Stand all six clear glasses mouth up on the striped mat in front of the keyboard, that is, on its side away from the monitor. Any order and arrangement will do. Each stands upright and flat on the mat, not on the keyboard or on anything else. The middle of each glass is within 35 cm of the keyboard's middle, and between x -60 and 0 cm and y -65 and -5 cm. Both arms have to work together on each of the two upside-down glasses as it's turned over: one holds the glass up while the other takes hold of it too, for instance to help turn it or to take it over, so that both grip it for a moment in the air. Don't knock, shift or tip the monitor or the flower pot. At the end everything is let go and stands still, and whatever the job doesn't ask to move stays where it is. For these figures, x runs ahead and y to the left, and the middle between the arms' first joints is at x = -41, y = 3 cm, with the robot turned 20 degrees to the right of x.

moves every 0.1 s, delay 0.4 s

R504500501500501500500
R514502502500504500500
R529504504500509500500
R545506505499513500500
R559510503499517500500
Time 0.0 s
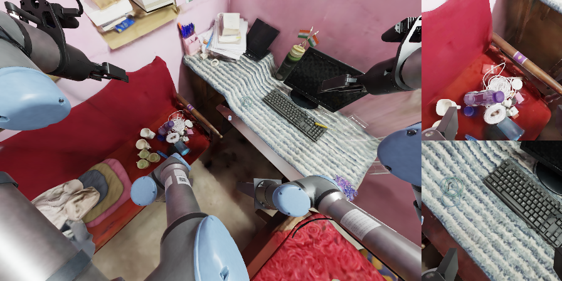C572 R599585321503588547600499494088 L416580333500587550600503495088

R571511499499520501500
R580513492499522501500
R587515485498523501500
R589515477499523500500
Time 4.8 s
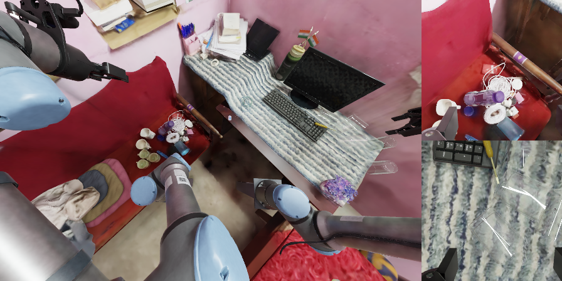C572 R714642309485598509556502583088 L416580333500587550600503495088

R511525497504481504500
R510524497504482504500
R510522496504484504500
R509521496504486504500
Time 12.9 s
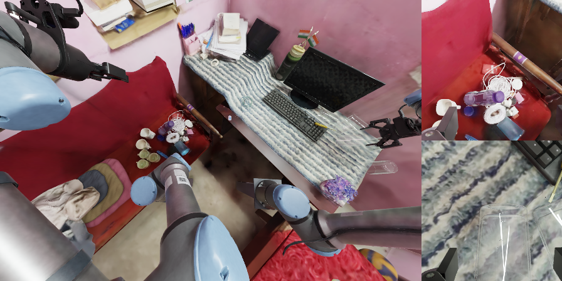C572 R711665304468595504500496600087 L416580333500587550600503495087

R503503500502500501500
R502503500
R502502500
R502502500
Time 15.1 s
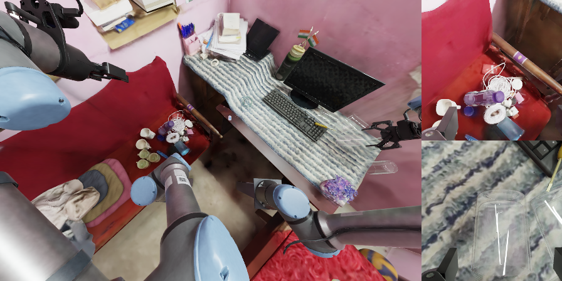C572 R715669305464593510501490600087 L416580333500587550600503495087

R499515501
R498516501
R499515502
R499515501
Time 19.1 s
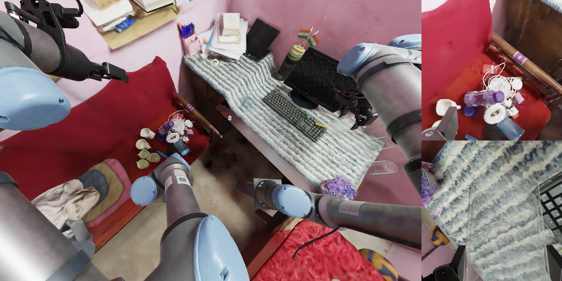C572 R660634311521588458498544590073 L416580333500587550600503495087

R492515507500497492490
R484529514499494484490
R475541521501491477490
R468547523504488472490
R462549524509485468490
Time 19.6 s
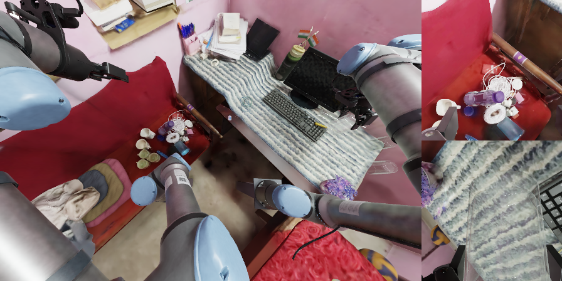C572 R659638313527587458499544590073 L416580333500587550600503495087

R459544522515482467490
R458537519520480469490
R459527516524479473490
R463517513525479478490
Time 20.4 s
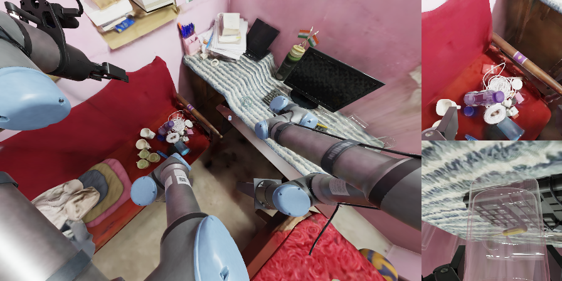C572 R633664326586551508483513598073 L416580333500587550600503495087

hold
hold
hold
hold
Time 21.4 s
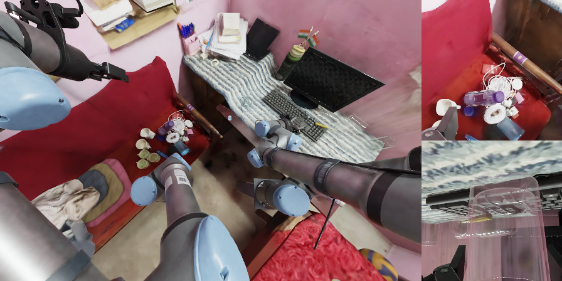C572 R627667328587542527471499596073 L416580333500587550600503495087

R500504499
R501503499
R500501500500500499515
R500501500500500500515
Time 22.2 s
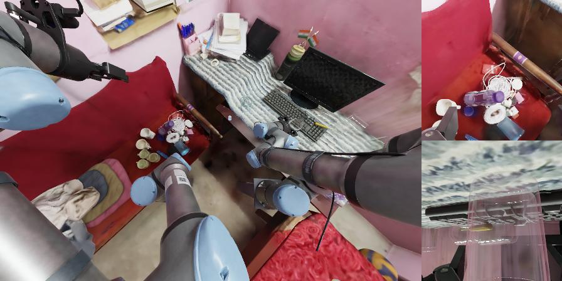C572 R627670328587541527471500596076 L416580333500587550600503495087

R480481494499500501500
R474474491
R486469488495503506500
R503470487491506509500
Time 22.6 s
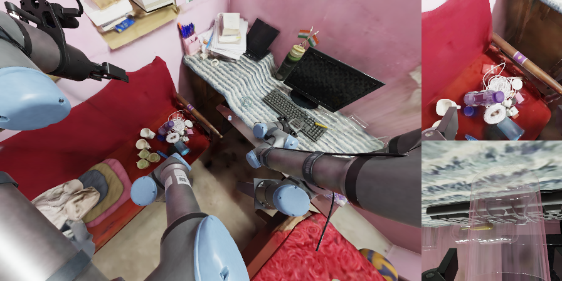C572 R625668327587541526471500596088 L416580333500587550600503495087

R522472486487508513500
R528475486486508514500
R533476486485508515500
R532476487485508514500
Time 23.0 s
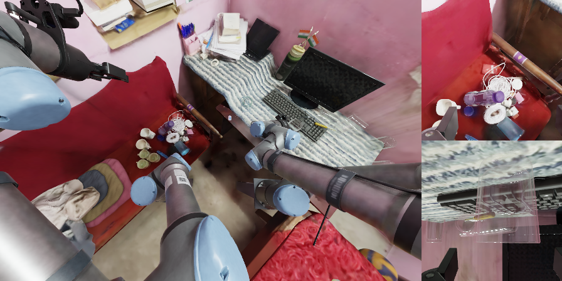C572 R621659323585547521474504596088 L416580333500587550600503495087

R532476486485508514500
R532476486485508514500
R533476486485508514500
R532477487485508514500
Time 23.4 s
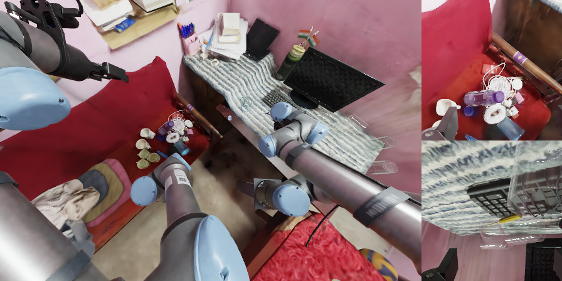C572 R632650318577564502482518597088 L416580333500587550600503495087

R532477486485509514500
R532477486486509514500
R529479488487508513500
R525482490489506512500
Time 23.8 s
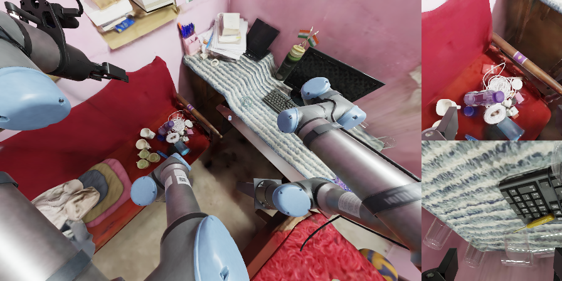C572 R645640313561576479487536593088 L416580333500587550600503495087

R514490494493503507500
R506496497497501503500
R500501500
hold
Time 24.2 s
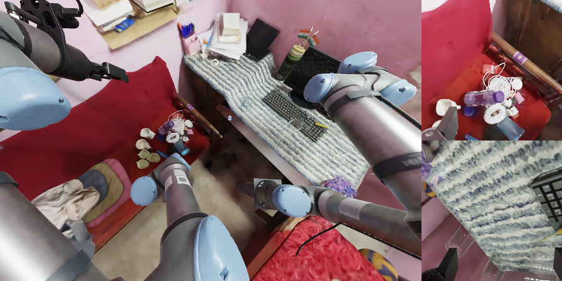C572 R655633309547580463489547588088 L416580333500587550600503495087

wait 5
R500502501500501501500
R503506503500501505500
R508512507499502511500
R514519511500503517500
R520525515501503522500
R527530518505502525500
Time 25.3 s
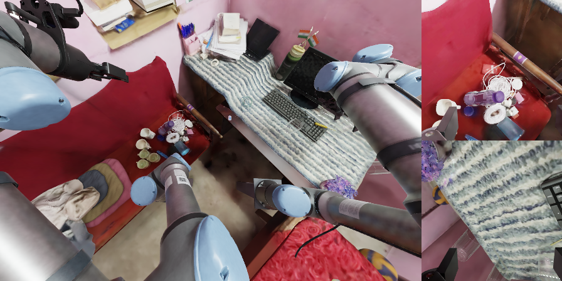C572 R657633309542582460488549587088 L416580333500587550600503495087

R535533521508501527500
R544536523512501526500
R553536523515499525500
R559536519518498523500
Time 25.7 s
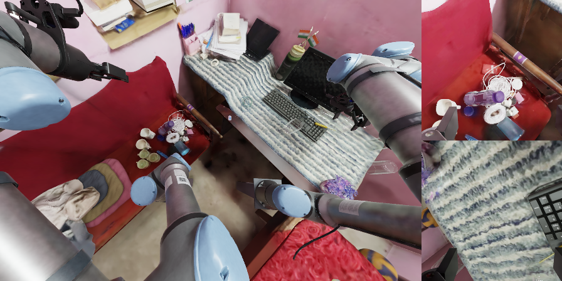C572 R663641313520590461479543588088 L416580333500587550600503495087

R564534515521497520500
R565531509522498516500
R562527504521498511500
R554522499518498508500
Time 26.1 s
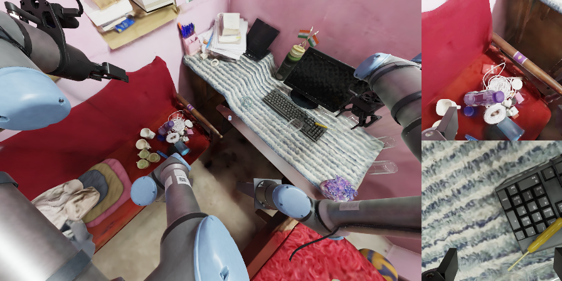C572 R681654322490597478468518593088 L416580333500587550600503495087

R542517498514498505500
R527510498509499502500
R512505499504500501500
R503502499
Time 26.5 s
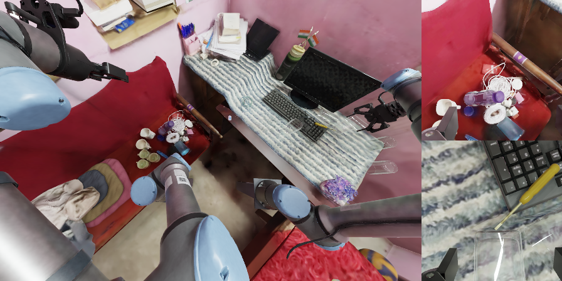C572 R706665324473596505465485592088 L416580333500587550600503495087

hold
hold
hold
R500504502
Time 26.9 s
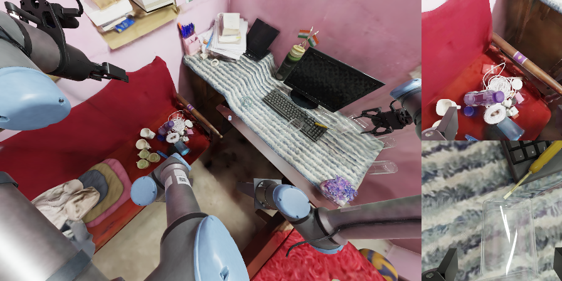C572 R711667323471595511465479591088 L416580333500587550600503495087

R501508505
R502512507
R502512509
R502512509500499500500
R501512509
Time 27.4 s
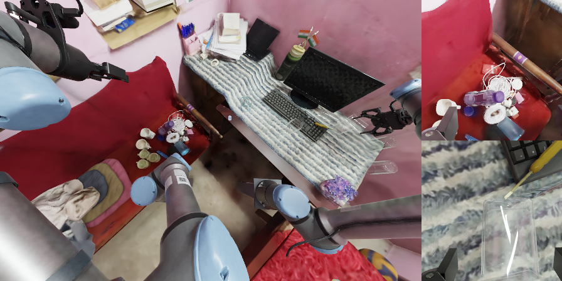C572 R711669324471595510465479591088 L416580333500587550600503495087

R501513507
R501513506
R501514505
R500514505
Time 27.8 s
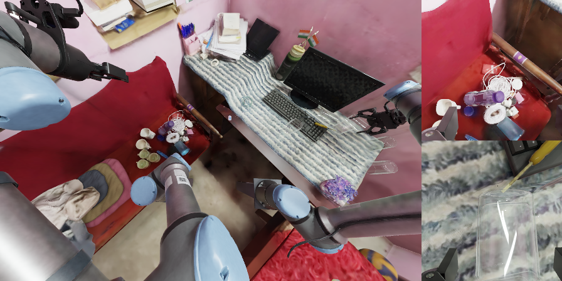C572 R712673327471595510464479591088 L416580333500587550600503495087

R500514505
R499514504
R499512503
R499510502
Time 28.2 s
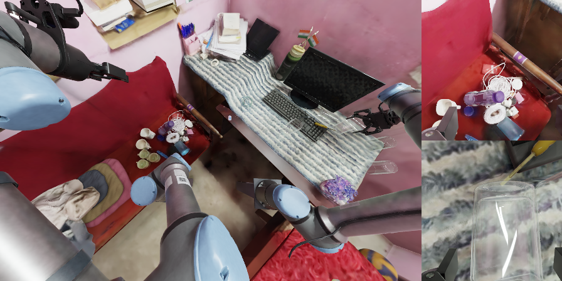C572 R712678329471595510464479591088 L416580333500587550600503495087

R499507502
R499505501
R498503501
R498502500
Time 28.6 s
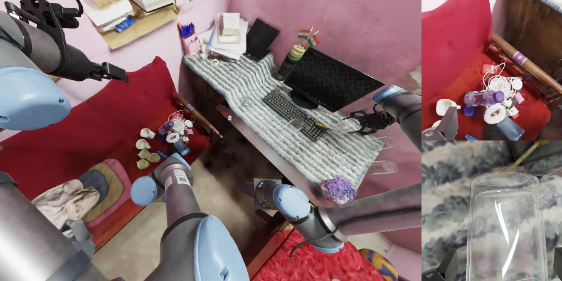C572 R712682330471595510464479591088 L416580333500587550600503495087

R499501500500500500460
R499500500500500500460
R499499500500500500460
R499499500500500500460
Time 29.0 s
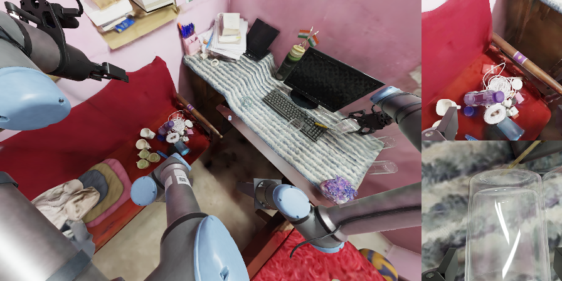C572 R712683330471595510464479591088 L416580333500587550600503495087

R499499500500500500460
R499498500500500500460
R500494498
R501489495
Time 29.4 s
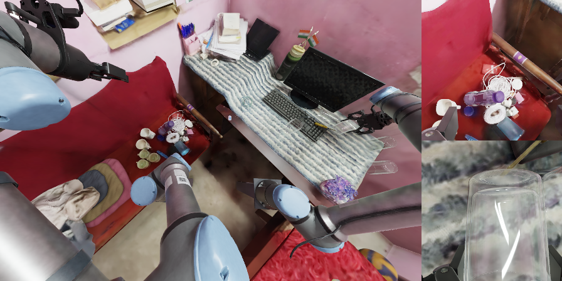C572 R712683330471595510464479591073 L416580333500587550600503495087

R501478491499500499490
R501469489
R491459492497499494490
R482453495495499490490
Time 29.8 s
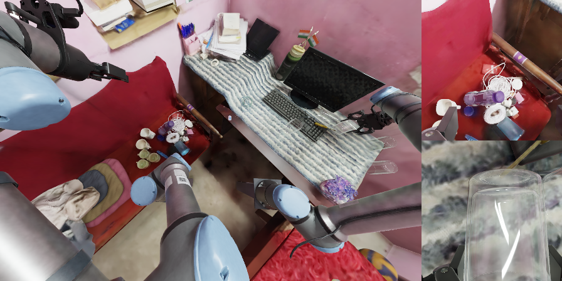C572 R712682329471595510464479591073 L416580333500587550600503495087

R469449501492499486490
R465449504491499485490
R461449507491498485490
R461449506491498485490
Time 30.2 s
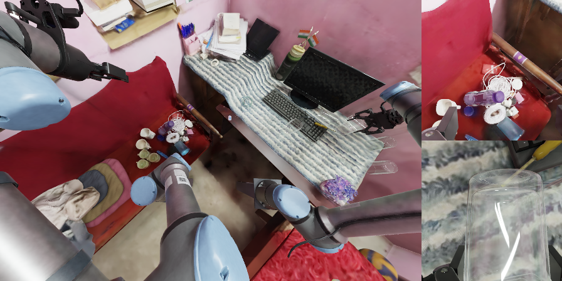C572 R709669326476597506462485591073 L416580333500587550600503495087

R461449506491499484490
R461449505491499484490
R461449506491499484490
R461449506490498485490
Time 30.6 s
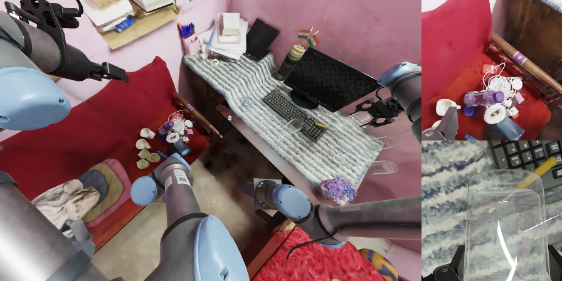C572 R694649328497600493459505591073 L416580333500587550600503495087

R462451506490498485490
R463451506491498485490
R469457505493499487490
R473463505495499489490
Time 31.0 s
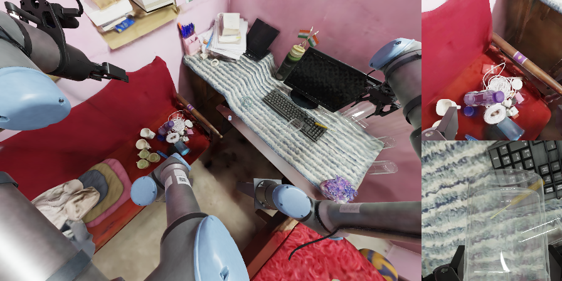C572 R681633330515597482460522589073 L416580333500587550600503495087

R486479503497500494490
R494490502499500497490
R501498500
hold
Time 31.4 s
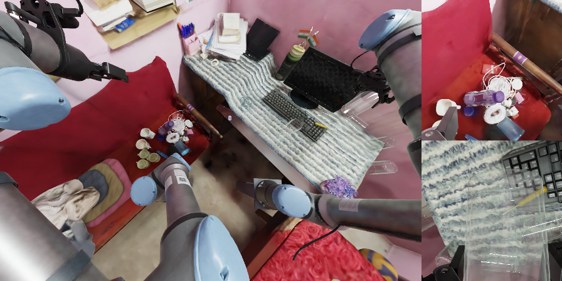C572 R669616332532591472464539585073 L416580333500587550600503495087

hold
R498504503500500498490
R491516513500499494490
R480534527501497487490
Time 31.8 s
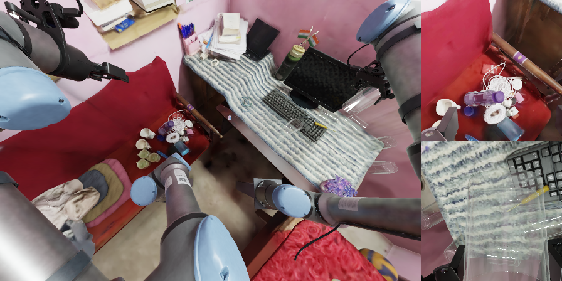C572 R668615332533590472465540585073 L416580333500587550600503495087

R468550539503495481490
R456561545506493476490
R444565545511491473490
R434565540516488471490
R427559531521486472490
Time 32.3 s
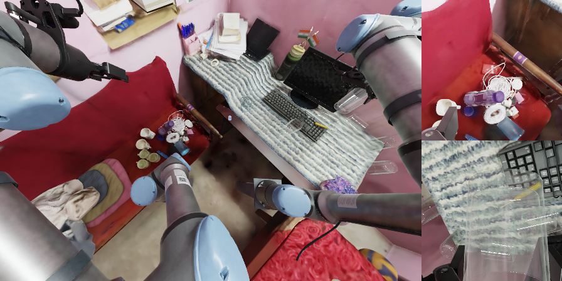C572 R662625340546585474468543584073 L416580333500587550600503495087

R425549521525484474490
R426538511528482478490
R431526503529481482490
R440515496528481487490
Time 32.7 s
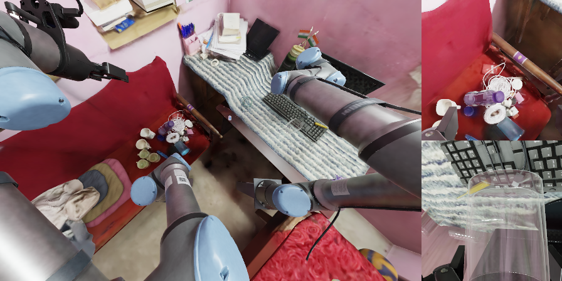C572 R639648355575566497471538588073 L416580333500587550600503495087

R451506492525483492490
R464501491520486495490
R478499494512491497490
R490499498505496499490
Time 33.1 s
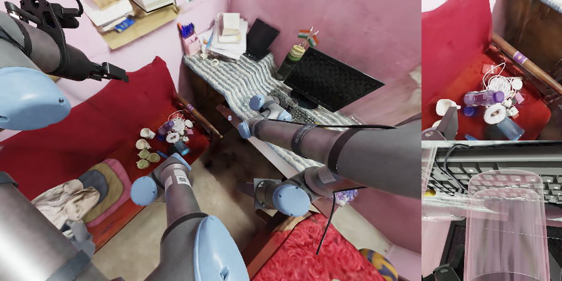C572 R614659357585540535457514589073 L416580333500587550600503495087

R498500500
hold
hold
hold
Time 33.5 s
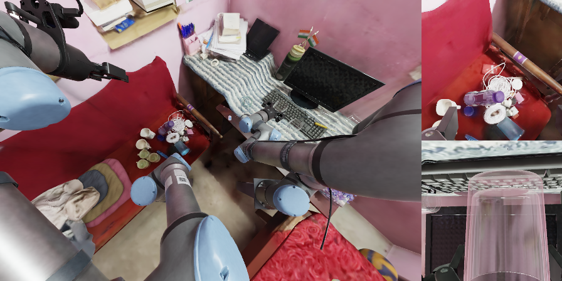C572 R604659355581528553445500584073 L416580333500587550600503495087

hold
R500505500
R500510500
R500513500
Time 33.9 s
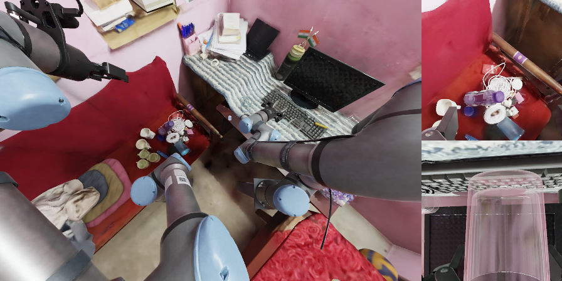C572 R604660355580528553445500584073 L416580333500587550600503495087

R500513499
R500513500
R500514500
R500512500
R500510500
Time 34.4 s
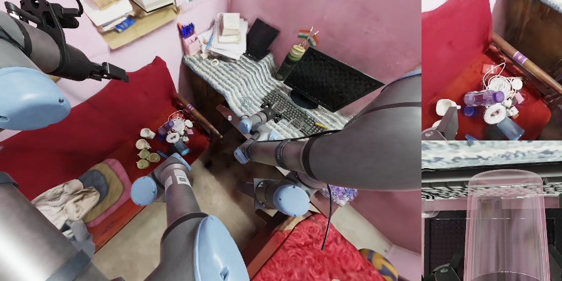C572 R604663355580528553445500584073 L416580333500587550600503495087

R500507500
R500506500
R500504500
R500503500
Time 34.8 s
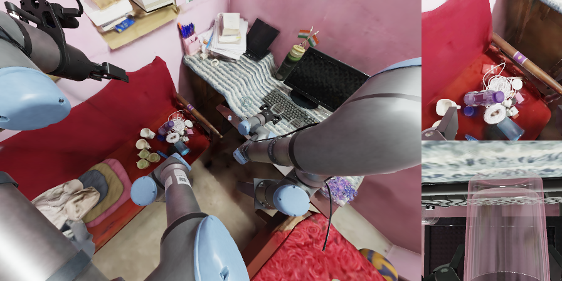C572 R604668355580528553445500584073 L416580333500587550600503495087

R500501500500500499515
R500500500500500500515
R499500500500500500515
R499500501500500500511
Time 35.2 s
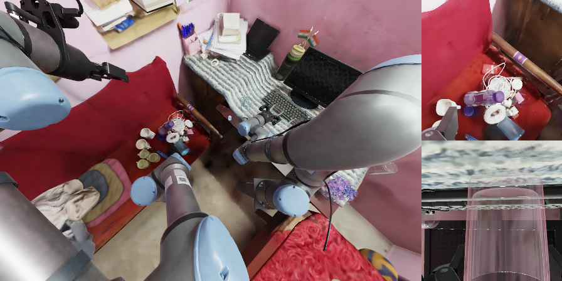C572 R604670355580528553445500584073 L416580333500587550600503495087

R495495497
R490490495
R482479488
R478472484501501502500
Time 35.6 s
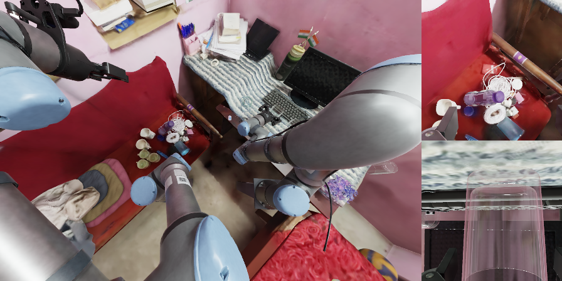C572 R604670355581528552445501584088 L416580333500587550600503495087

R494463480501506506500
R515460478500511509500
R537460478499516512500
R543461479499517513500
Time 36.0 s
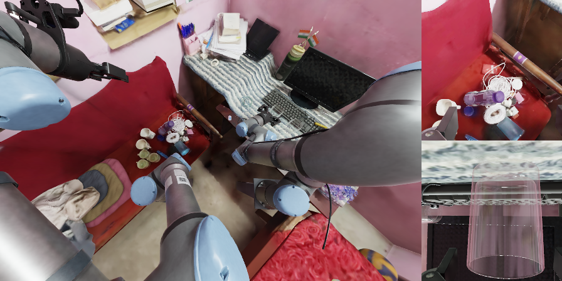C572 R599664351581527552446501584088 L416580333500587550600503495087

R548462480499518514500
R548462480499518513500
R548463480498518513500
R547463480498518513500
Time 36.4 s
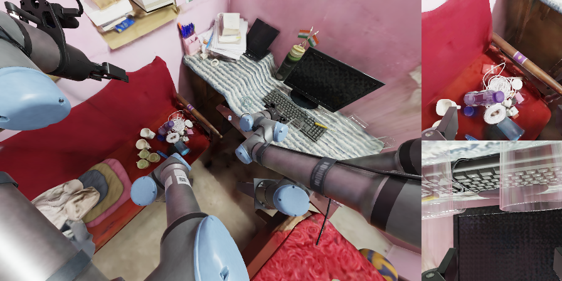C572 R611648342584541535464495593088 L416580333500587550600503495087

R541467482499516512500
R536471485500513510500
R520484491500507506500
R509492496500503502500
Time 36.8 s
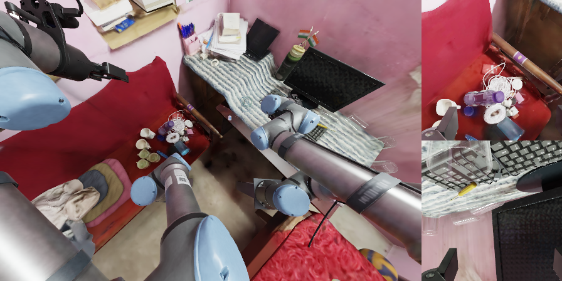C572 R627637335583553517484493599088 L416580333500587550600503495087

hold
hold
R499499501
hold
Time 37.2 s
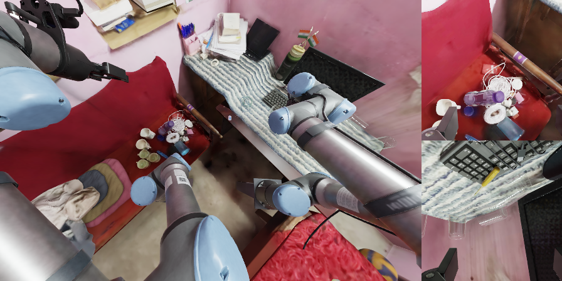C572 R636630331579561507496493600088 L416580333500587550600503495087

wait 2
R501502500500501502500
R507508499501505505500
R516517498502510510500
R525526497504515515500
R532534498506519519500
R539539500509522522500
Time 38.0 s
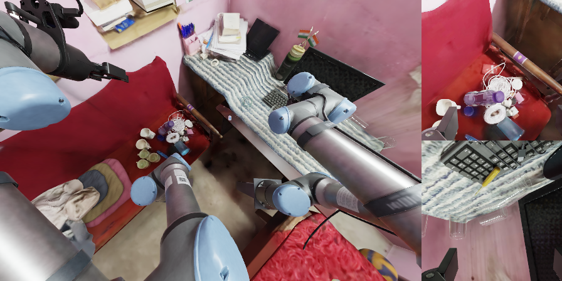C572 R637631331577563505500492600088 L416580333500587550600503495087

R546541503512523524500
R555541506516522524500
R564538507519521523500
R573534506522520521500
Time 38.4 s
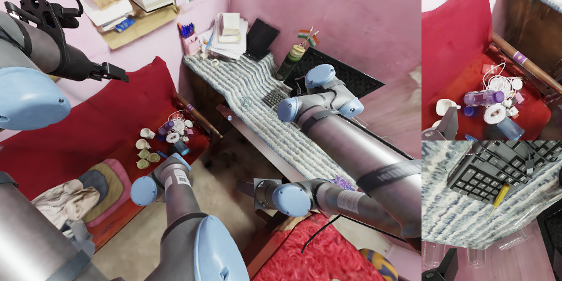C572 R647642331563578495523488597088 L416580333500587550600503495087

R581528502525519518500
R586522495526517514500
R587515488526514510500
R584510481524511507500
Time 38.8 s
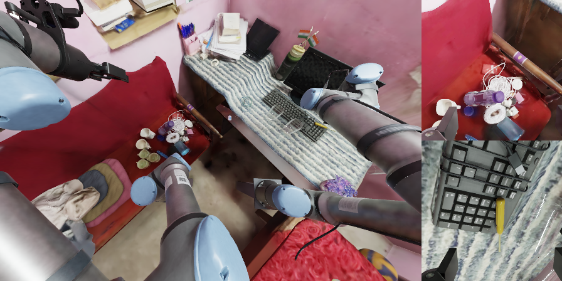C572 R673657333533594504556476579088 L416580333500587550600503495087

R576506476521509503500
R564503474518507501500
R548501477513505500500
R530500484508503500500
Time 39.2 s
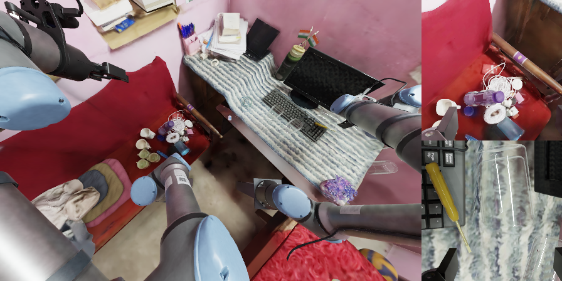C572 R704662329524592530572462558088 L416580333500587550600503495087

R513500493503501500500
R503500498
hold
hold
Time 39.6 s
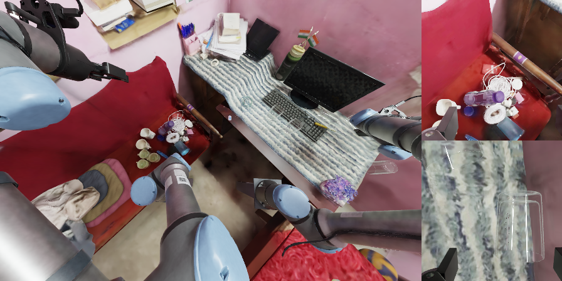C572 R720663321526587542576455547088 L416580333500587550600503495087

hold
R506508505
R518523516
R523529520
R515519513
R504506504
